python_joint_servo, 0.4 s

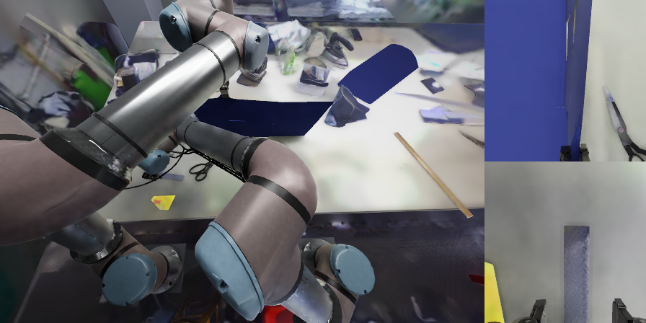R joints 140 -49 73 -114 -90 151, 378 346 75, 0 0 -100, 98 -18 0, 60. L joints 55 -71 72 -91 -91 -124, 588 47 310, 0 0 -100, -100 1 0, 9. Camera 77 13 769, 44 -4 -90, -4 -100 2
right.servo_j([2.441, -0.847, 1.266, -1.998, -1.570, 2.634])
right.gripper.move(0.060)
left.servo_j([0.954, -1.245, 1.265, -1.596, -1.580, -2.167])
left.gripper.move(0.009)

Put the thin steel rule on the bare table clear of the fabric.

right.servo_j([2.441, -0.818, 1.281, -2.040, -1.570, 2.629])
left.gripper.move(0.000)
